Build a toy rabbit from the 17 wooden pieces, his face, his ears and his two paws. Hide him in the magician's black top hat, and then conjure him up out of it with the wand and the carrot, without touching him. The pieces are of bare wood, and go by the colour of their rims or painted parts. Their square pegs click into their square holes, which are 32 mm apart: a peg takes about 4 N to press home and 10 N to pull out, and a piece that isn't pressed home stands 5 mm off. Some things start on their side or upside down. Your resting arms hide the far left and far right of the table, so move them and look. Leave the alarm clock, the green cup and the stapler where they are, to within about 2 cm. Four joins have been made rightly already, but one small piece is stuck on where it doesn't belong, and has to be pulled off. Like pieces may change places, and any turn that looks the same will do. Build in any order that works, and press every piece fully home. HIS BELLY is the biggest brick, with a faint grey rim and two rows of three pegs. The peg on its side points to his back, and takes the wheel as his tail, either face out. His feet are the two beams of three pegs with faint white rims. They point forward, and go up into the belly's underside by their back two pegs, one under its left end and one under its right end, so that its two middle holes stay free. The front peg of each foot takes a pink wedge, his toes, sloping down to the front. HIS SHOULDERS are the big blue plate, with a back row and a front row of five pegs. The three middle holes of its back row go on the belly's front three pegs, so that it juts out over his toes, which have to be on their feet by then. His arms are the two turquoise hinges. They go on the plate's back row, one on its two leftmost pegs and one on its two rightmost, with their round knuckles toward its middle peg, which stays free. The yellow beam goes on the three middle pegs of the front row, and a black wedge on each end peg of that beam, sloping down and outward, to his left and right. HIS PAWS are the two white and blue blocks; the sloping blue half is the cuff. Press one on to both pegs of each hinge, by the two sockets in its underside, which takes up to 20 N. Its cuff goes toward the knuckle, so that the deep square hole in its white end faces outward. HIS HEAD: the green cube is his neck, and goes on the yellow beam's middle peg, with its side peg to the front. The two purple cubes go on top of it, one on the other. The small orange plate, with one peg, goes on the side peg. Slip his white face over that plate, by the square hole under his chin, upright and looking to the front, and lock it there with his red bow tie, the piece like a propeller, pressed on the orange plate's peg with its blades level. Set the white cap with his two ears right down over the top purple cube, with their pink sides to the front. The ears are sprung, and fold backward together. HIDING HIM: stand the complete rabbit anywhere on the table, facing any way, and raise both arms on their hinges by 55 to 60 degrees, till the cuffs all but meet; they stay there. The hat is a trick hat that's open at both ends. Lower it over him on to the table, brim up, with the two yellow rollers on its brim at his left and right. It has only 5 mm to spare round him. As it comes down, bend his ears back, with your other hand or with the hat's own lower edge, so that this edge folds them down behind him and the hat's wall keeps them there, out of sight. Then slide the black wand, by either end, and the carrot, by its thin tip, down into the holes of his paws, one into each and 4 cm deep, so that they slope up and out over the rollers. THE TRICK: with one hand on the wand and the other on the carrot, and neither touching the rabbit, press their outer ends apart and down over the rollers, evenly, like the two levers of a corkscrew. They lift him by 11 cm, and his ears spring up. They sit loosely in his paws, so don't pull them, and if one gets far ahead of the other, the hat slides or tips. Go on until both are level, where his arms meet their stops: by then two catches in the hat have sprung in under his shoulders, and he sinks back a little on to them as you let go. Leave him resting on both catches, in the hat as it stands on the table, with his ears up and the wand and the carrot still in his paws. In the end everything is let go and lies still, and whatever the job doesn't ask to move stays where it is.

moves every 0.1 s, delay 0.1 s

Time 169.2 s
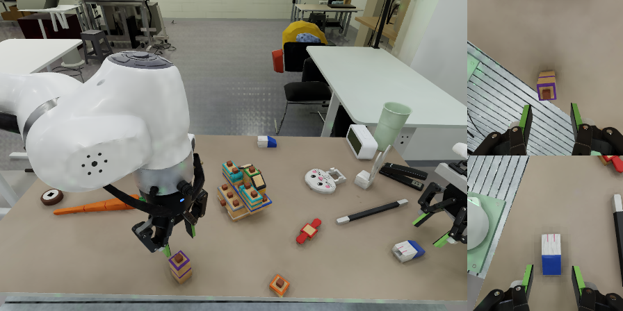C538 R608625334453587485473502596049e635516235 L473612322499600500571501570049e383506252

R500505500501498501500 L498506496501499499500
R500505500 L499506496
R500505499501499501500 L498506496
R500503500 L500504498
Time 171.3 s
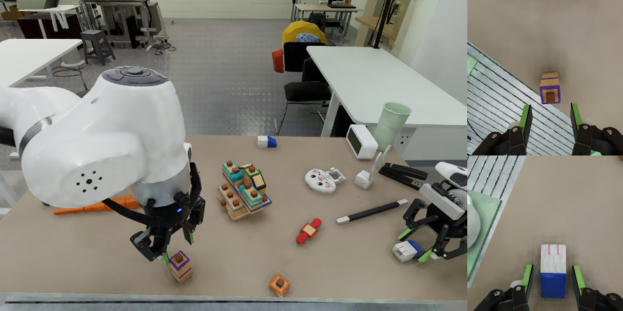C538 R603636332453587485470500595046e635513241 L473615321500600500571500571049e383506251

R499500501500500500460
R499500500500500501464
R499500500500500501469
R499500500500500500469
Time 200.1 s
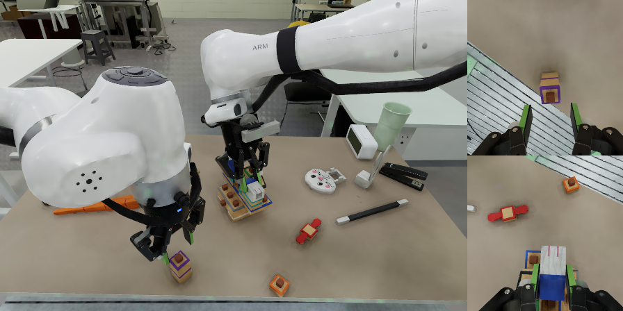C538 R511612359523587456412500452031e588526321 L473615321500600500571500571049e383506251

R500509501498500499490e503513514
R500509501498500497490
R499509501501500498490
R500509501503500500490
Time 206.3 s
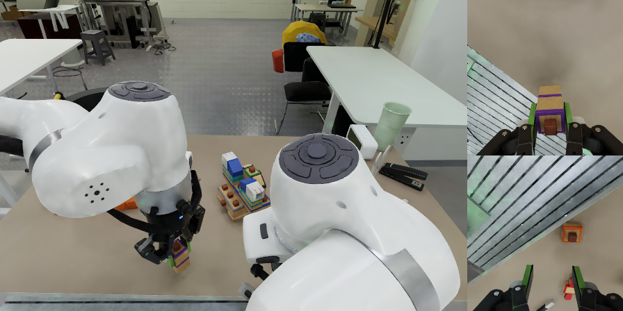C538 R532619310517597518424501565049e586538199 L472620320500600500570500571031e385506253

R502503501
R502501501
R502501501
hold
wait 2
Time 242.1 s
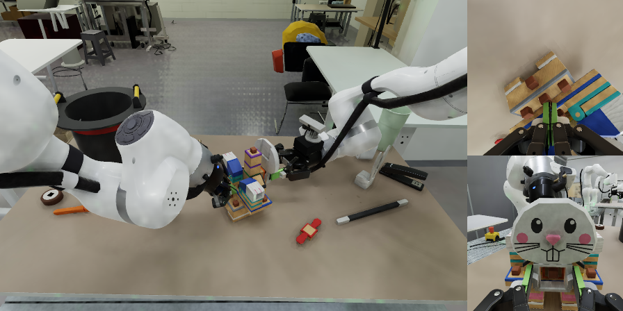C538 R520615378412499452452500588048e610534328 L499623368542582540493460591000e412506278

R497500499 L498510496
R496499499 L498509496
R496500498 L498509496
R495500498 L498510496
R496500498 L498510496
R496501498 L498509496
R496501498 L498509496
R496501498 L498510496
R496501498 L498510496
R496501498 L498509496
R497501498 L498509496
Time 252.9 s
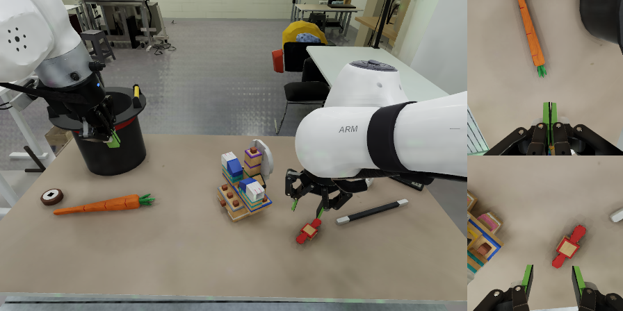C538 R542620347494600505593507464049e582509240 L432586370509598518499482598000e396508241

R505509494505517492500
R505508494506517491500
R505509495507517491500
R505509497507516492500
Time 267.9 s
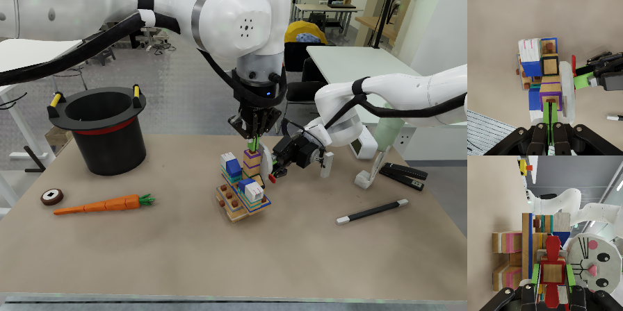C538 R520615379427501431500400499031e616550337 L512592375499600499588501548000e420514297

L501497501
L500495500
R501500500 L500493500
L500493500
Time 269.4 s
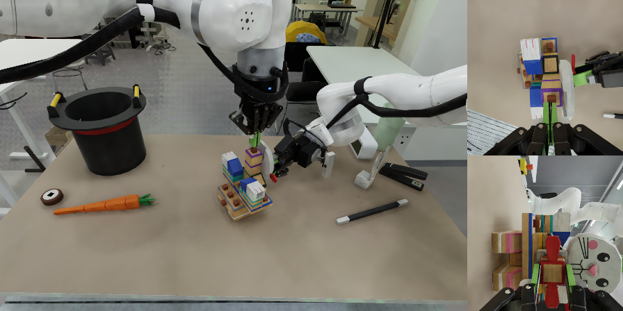C538 R521615379427501432500400499031e617550337 L513588375500600500588500548000e420513296

R500500500500500500514 L489467495500508502540
R500500500500500500510 L479473490501515504540
R500500500500500500510 L483487493501510502540
L480491493501509502540
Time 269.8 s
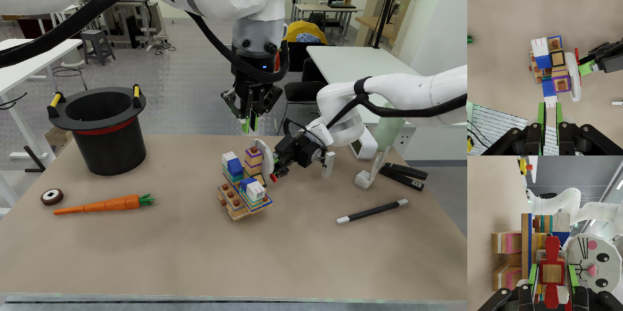C538 R521615379427501432500400499041e617550337 L508576373497600502594502535020e418511292

L473494490500513503540
L474492489500510502540
R506501508502500500505 L474493489500510502532
R514501515503500500505 L471498491500514503523
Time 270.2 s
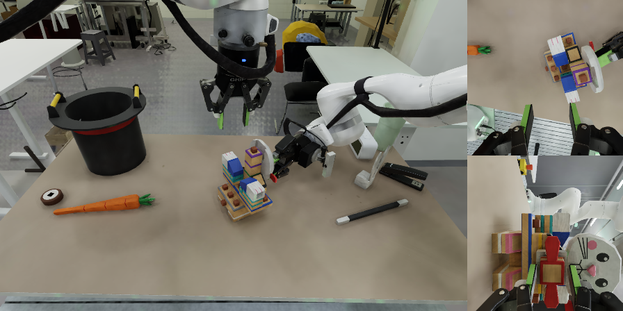C538 R521615380427501432500400498041e617550337 L498573369494600502598506519055e414508285

R515500514503500500500 L474499493501511503514
R509494507508499499500 L473499493501511502506
R502488503514499498500 L470503493500514503500
R501486502512499497500 L472504496500510502500
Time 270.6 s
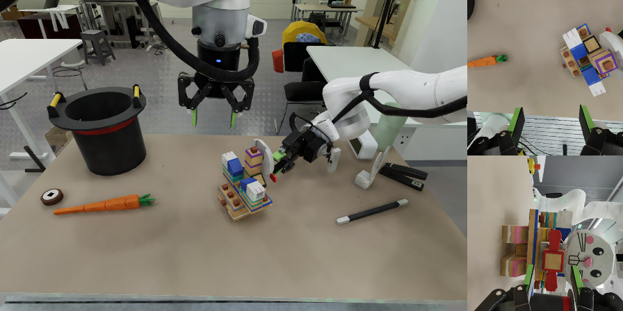C538 R526613385428511432498401486046e618548336 L486573366489599504599511499069e409506277

R502487500512499498500 L473503496500510502500
R502491500514499500500 L471505495499514503500
R501489500512499499500 L472506498500511503500
R500485498511498498500 L472505499501510503500
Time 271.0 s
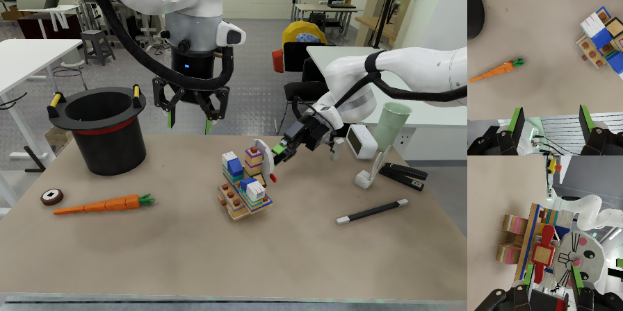C538 R526607385429525434496405468046e616539331 L474574365487599505597514482069e406504270

R501488500513497499500 L470507497500513504500
R501490500512498498500 L472507498499511503500
R501487499512498498500 L472507499500511502500
R500487499514496498500 L470508498499513504500
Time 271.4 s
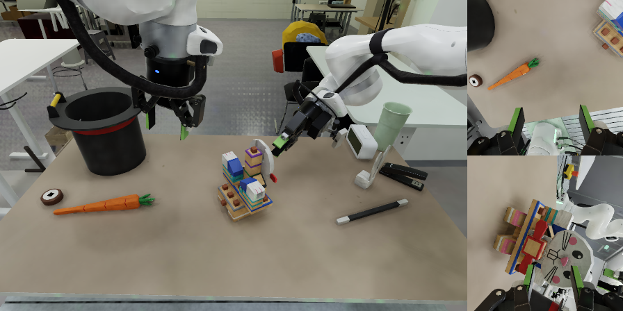C538 R526602385432538437496413451046e614531325 L463576364483598506592518465069e402504264

R501489500511497498500 L473508498500510503500
R499487499511497498500 L474507499500511503500
R500488500513496499500 L470509499499514504500
R500488500511496498500 L472509499499510503500
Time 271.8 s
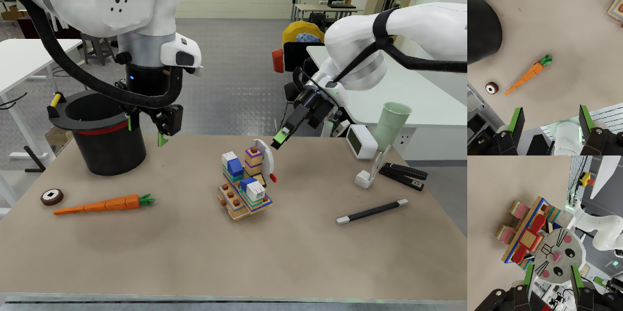C538 R527597386437552442496424436046e611524319 L451580363479597507583522448069e399504259

R498486500511496497500 L473508500499510503500
R497489502512495497500 L470509500499514504500
R497490502511496497500 L473509499499511503500
R493488501511495497500 L473509499499511503500
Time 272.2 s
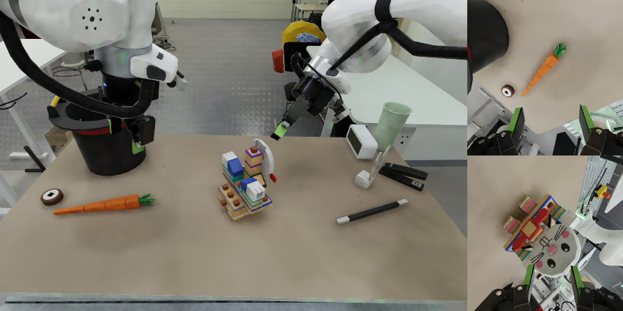C538 R525591386444564448497435424046e608519314 L439583363477597509572523435069e397505254

R492491504512493498500 L471509499498513505500
R493492504510495498500 L474509500499510504500
R491493504510495497500e488495493 L474510501499511503500
R490496505512493496500 L471511500498514504500
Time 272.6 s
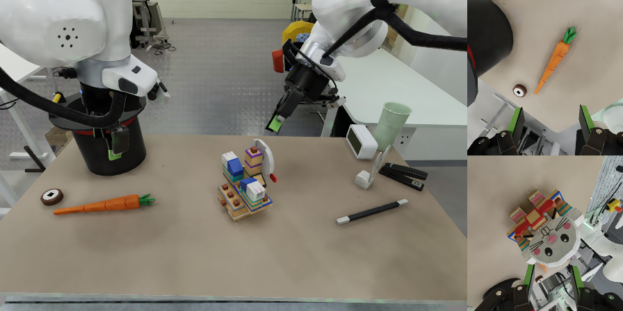C538 R522588387450574454502448414046e604517311 L429586363472596510558525422069e394505251

R488496504510494496500 L474511500498510503500
R487498504510494496500 L474512501498510503500
R489501506511493496500 L472512502498513505500
R488501504509494496500 L474512501499510504500
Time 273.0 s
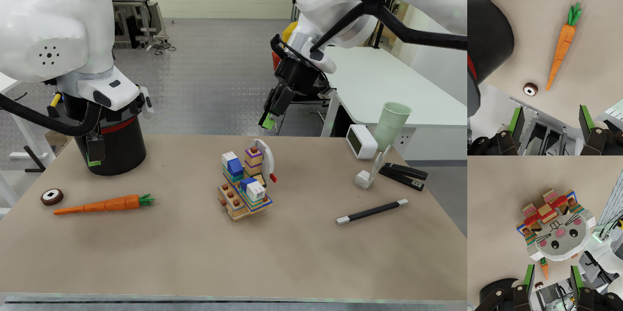C538 R517587389460584463509463408046e600515309 L417591363469594511542524412069e392506248

R487499499509494496500 L475513501498511504500
R490500499511492496500 L472514502497513505500
R489500497509494496500 L475514503498510503500
R492501490509494495500 L476515503498510503500
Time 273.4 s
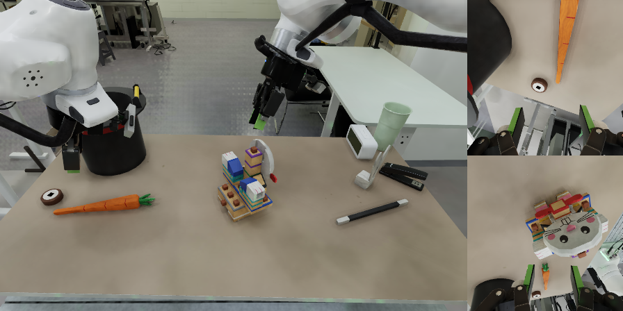C538 R512587389467590470516474405046e596514306 L407596364466593512528522406069e390506247

R498501489510492495500 L475516502497513505500
R497500488509493495500 L477516503497510504500
R498500486508493495500 L478518505497510504500
R503502488509491494500 L477519507496513505500
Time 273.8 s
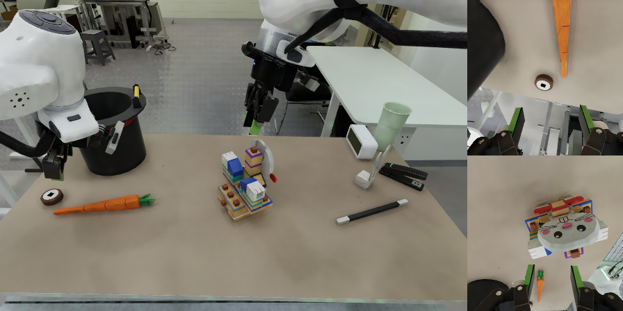C538 R510587383478595480526486404046e593510298 L397602365462592513508518402069e389506248

R502501489508493495500 L480519505498510504500
R500499486508493494500 L481520506498510503500
R502501486509491493500 L481522507496513505500
R502502488508493494500 L482522507496510504500
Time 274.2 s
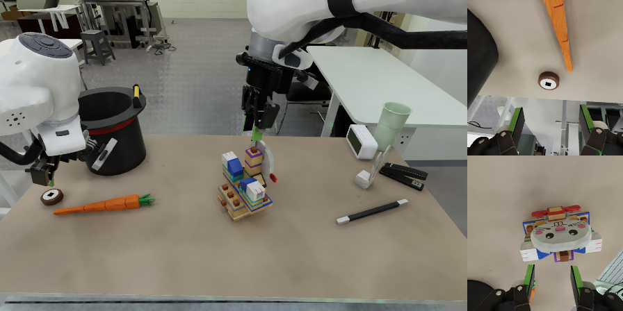C538 R510587378490599490537495407046e591507290 L388611368459590515490512401069e390505252

R501504490507493495500 L483522508497510504500
R503507494506492494500 L483518507497511505500
R501508494507493494500 L482521505496510504500
R499503495504497497500 L487518505497507503500
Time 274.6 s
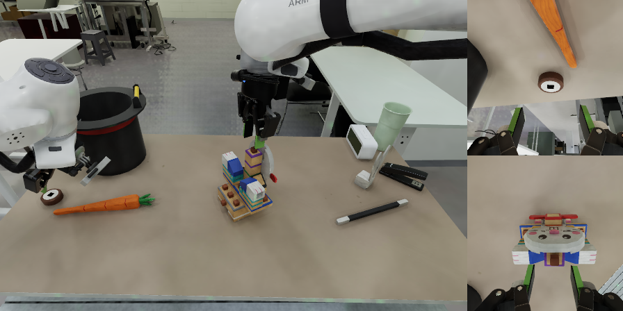C538 R510590374499600499547500412046e589506284 L381620371456588516475505403069e391504258

L491512504499505502500
R502500502 L492510503499504502500
L493510502499504501500
L495508502499503501500
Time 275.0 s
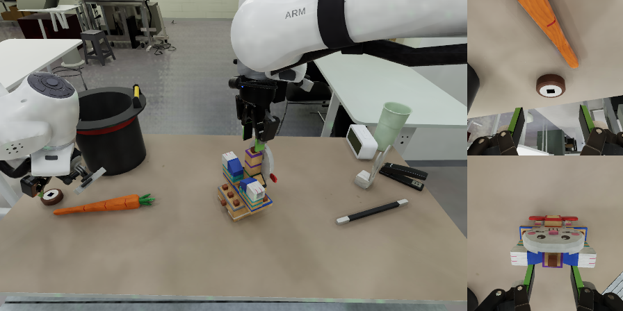C538 R511590374499600500547501412046e588505283 L377624372454587516469502405069e392504263

L496506502
L496506501500502501500
L496507502500503501500
L496507501499503501500
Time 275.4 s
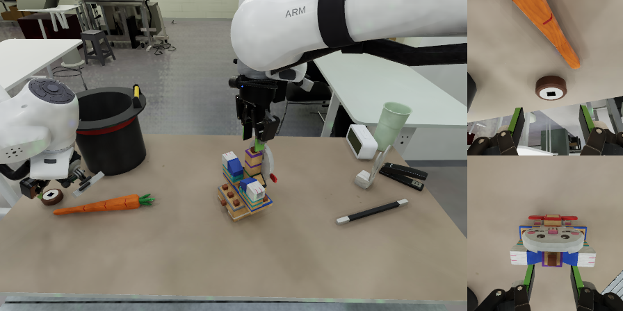C538 R511590374499600500547500412046e588505283 L376627373453587517466500406069e392504265

L497505500
hold
hold
hold
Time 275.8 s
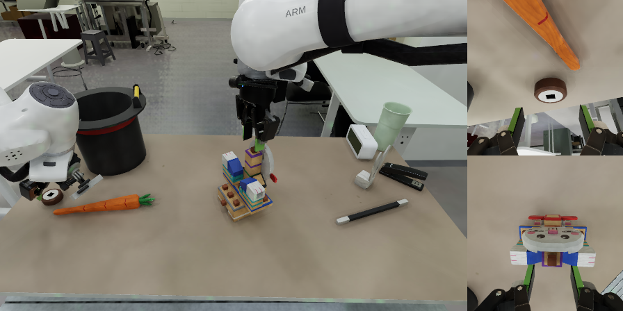C538 R511590374499600500547500412046e588505283 L375628373453587517465500406069e392504266

hold
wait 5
R500507500
R500514500
R499515501
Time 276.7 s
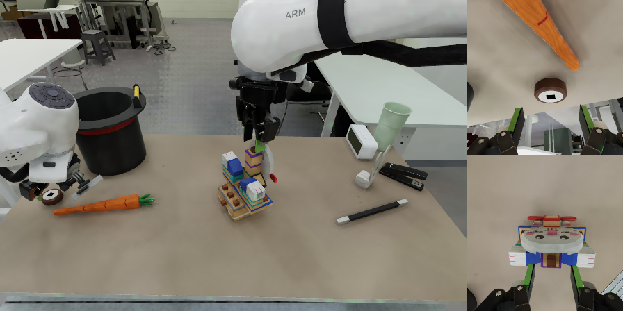C538 R511592373499600500547500412046e588506283 L375628373453587517465500406069e392504266

R499512502
R499508502
R499508502
R499506502
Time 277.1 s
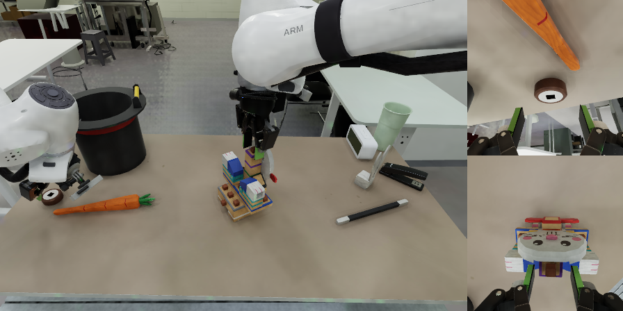C538 R511596374499600500547500412046e588506284 L375628373453587517465500406069e392504266

R500506502
R500507501
R499506501
R499504502
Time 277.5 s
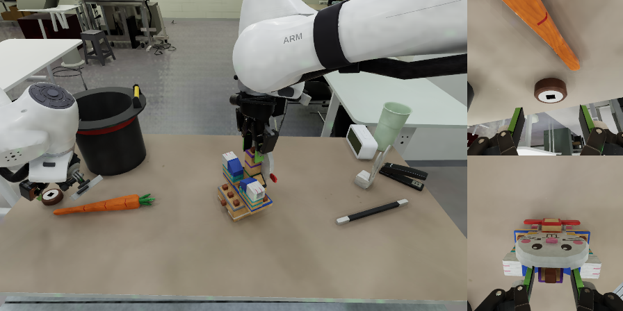C538 R511599373499600500547500412046e588506285 L375628373453587517465500406069e392504266

R499503502
R499502502500500499460
R499502501501500499460
R499500501501501500460
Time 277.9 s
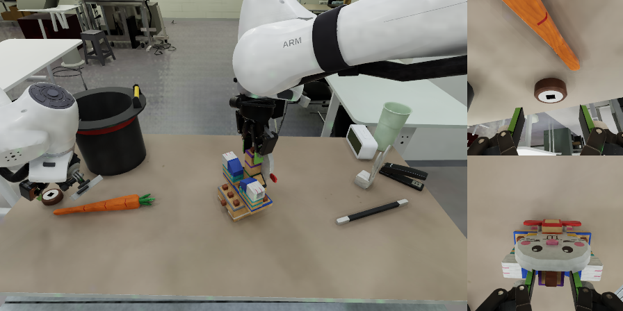C538 R511599374500600500547500412033e589506285 L375628373453587517465500406069e392504266

R500500501500501500467
R500500501500500500469
R500500501500500500469
R500500500500500500469
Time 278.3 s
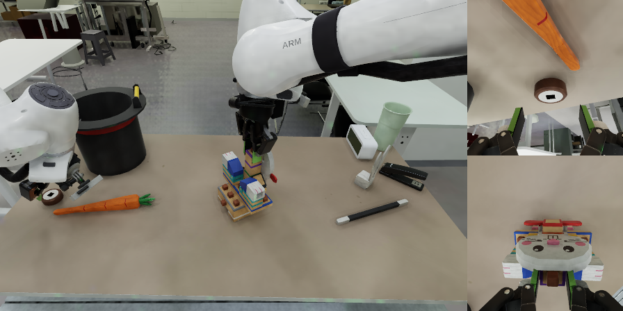C538 R511599374500600500547500412032e589506285 L375628373453587517465500406069e392504266

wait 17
R500500500500498500490
R500500500500497500490
R500500500500495500490
R500500500500494500490
R500500500500493500490
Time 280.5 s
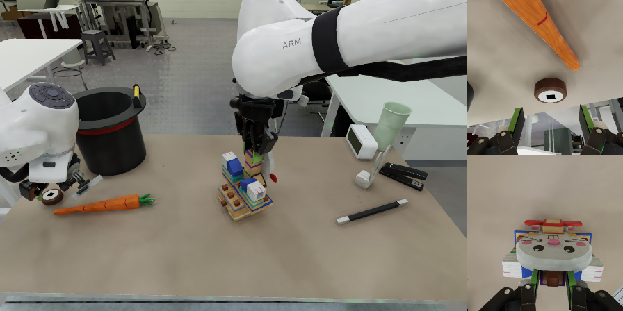C538 R511599374500600500552500415032e589506285 L375628373453587517465500406069e392504266

R500500500500492500490
R500500500500489500490
R501500500500487500490
R501500500500486500490
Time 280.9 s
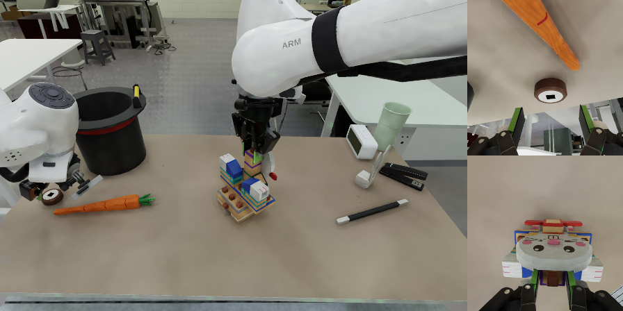C538 R511599374500600500564500424032e589506285 L375628373453587517465500406069e392504266

R501500500500485500490
R501500500500484500490
R502500500500484500490
R502500500500484500490
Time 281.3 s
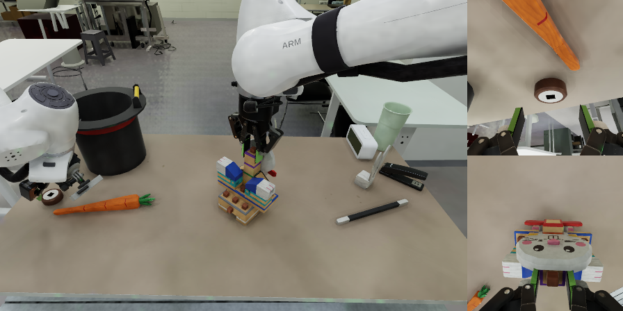C538 R511599373500600500579500438032e589506285 L375628373453587517465500406069e392504266

R502500500500484500490
R502500500499484501490
R502500499499485501490
R501500499500485500490
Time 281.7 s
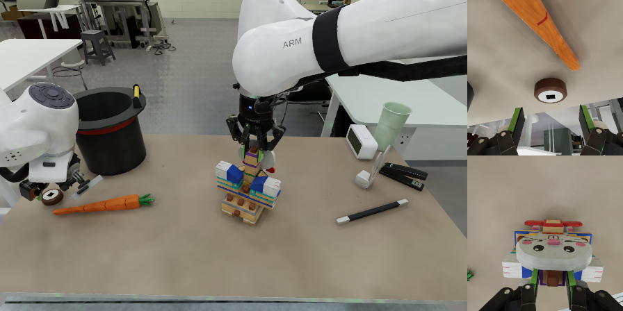C538 R511599374499600500592500461032e589506285 L375628373453587517465500406069e392504266

R501500499500484500490
R501500500500484500490
R502500500500484500490
R501500500500484500490
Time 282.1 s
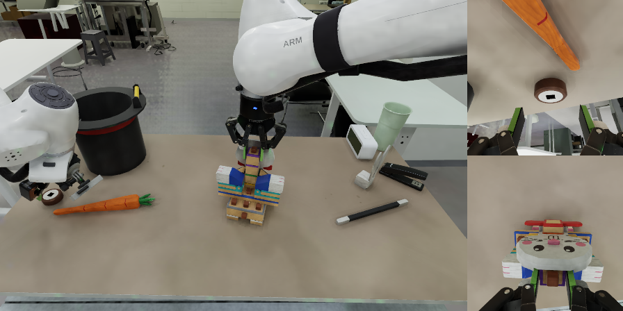C538 R512599373500600500599500484032e589506285 L375628373453587517465500406069e392504266

R501500500500484500490
R501500501500484501490
R501500500500484501490
R501500500500488500490
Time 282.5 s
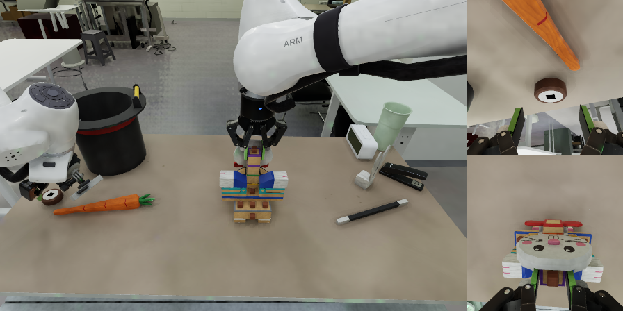C538 R512599373500600500600500507032e589506285 L375628373453587517465500406069e392504266

R500500500500491500490
R500500500500493500490
R500500500500494501490
R500500500500497501490
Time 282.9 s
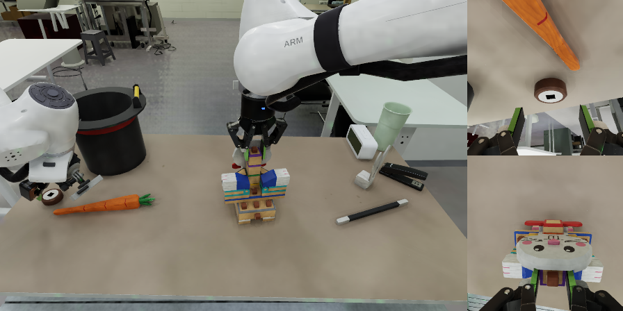C538 R512599373500600500598500518032e589506285 L375628373453587517465500406069e392504266

hold
hold
hold
L496507502
L492515504500499500500
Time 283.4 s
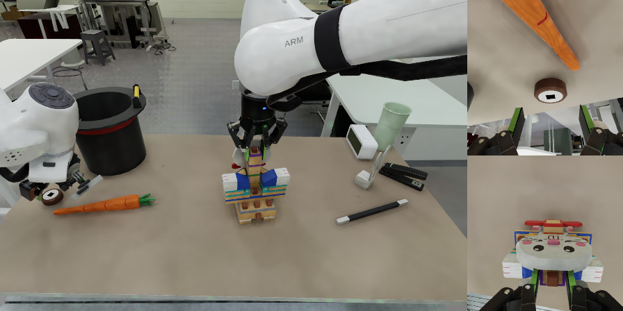C538 R512599373500600500598500518032e589506285 L375628373453587517465499406069e393504268

R500500500500500500514 L490520506
R500500500500500500509 L492517506
R500500500500500500509 L494510505
L495508503
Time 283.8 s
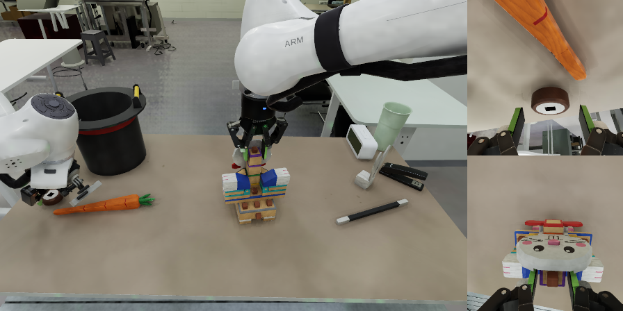C538 R512599373499600500598501518041e589506284 L371635374453587516466499406069e393504274

R500486500 L496507503
R500473500 L497506503
R509464499 L499503503500500500460
R516468499 L500501502500500500460
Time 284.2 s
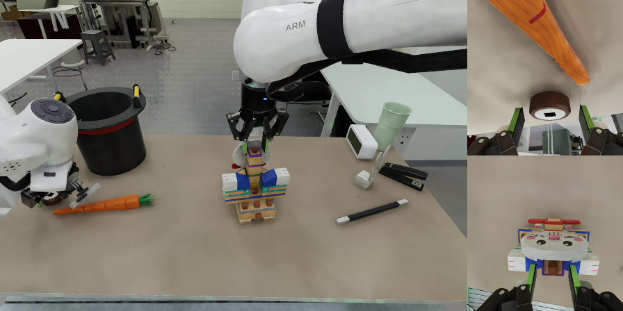C538 R513592374499600501598501518040e588505282 L370637375453587516466499406068e393504276

R517476500501500500500 L500500502500500500460
R522483499 L500501501500500500460
R530488498 L500501501500500500460
R536490499501500501500 L500501501500500500460
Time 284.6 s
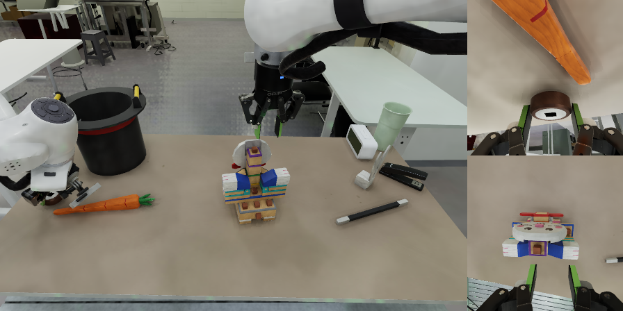C538 R523582373500600502598500518040e587504271 L370637375453587517466499406051e393504276

R534493499 L500501501500500500460
R534497498
R535499499501500501500
R520499500
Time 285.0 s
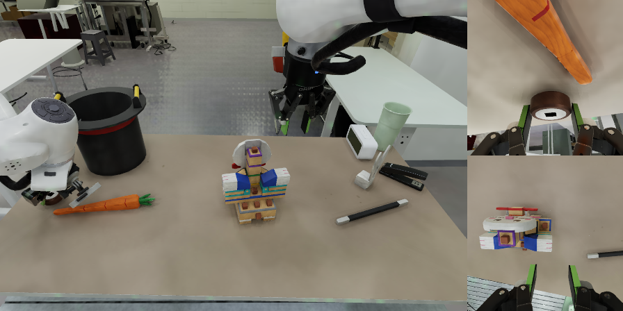C538 R538579373498600503598501518040e586504262 L370637375453587517466499406051e393504276

R520499498 L500498500
R526501498 L500495500
R539501500501500500500 L500493500
R522500499 L500493499
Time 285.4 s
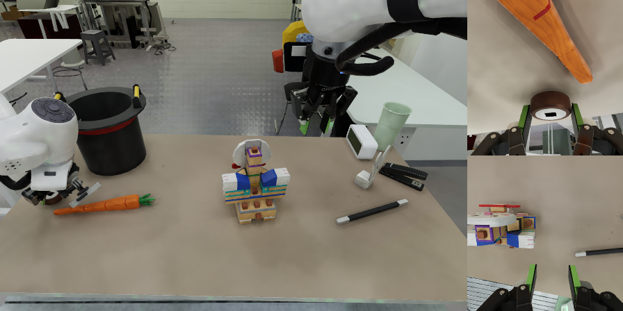C538 R549579373498600504598501518040e585504256 L370636375453587517466500406051e393504276

R518502498 L500491498
R526504499501500501500 L500488498
R536506500 L500485499
R522504500 L500489498
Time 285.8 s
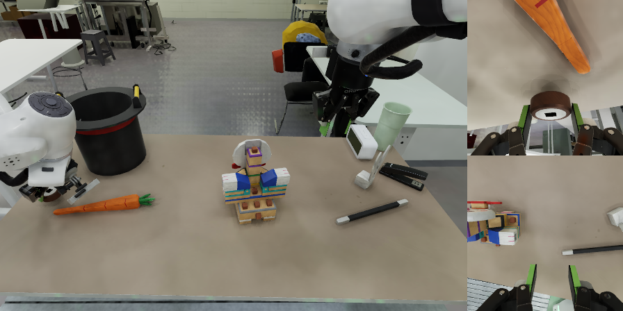C538 R560581373497600506598502518040e586505252 L370632376453587517466500406051e393504273

R512505499 L501492498
R513507500 L501492499
R517509500501500500500 L501491499
R513507500 L500492499
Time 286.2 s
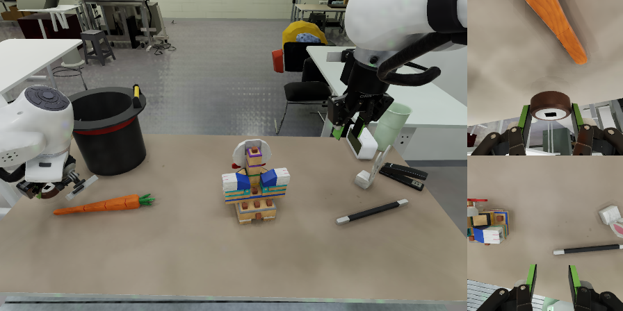C538 R566583373497600506598502518040e586505251 L370629376453587517466500406051e392504270

R508504499 L500494498
R507503499 L500494498
R507503500 L500494499
R507504500 L501495499
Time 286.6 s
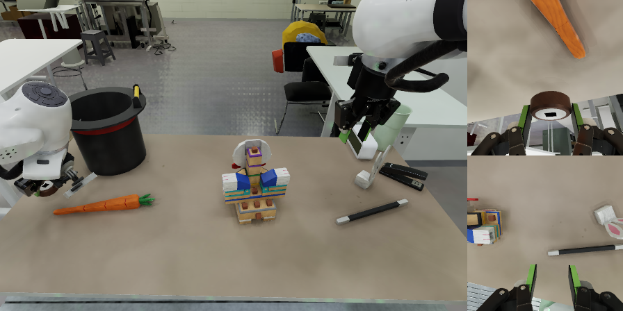C538 R569585372496600507598502519040e586505250 L370628375453587517466500406051e392504269

R506504500 L501495499
R506503500 L501494498
R504501500 L500495498
R502500499 L500497499
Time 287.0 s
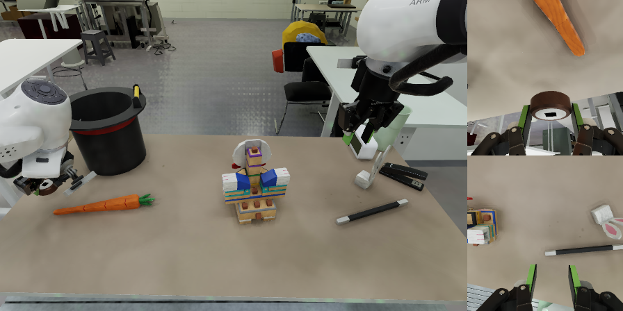C538 R571586372496600507598502519040e586505250 L370627375453587517466500406051e392504268

hold
hold
hold
hold
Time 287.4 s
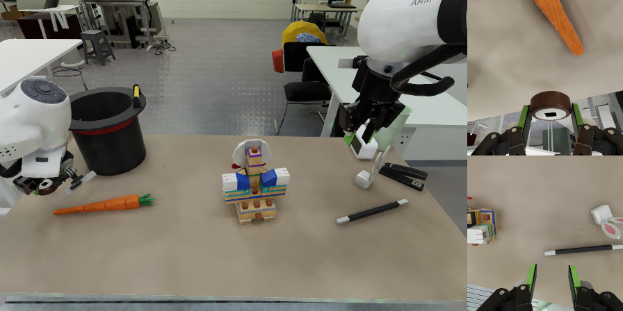C538 R571586372496600507598502519040e586505249 L370627375453587517466499406051e392504268

hold
hold
hold
R490492501500498500460 L513496497505495498490
R480484501500496499460 L526492494510491497490
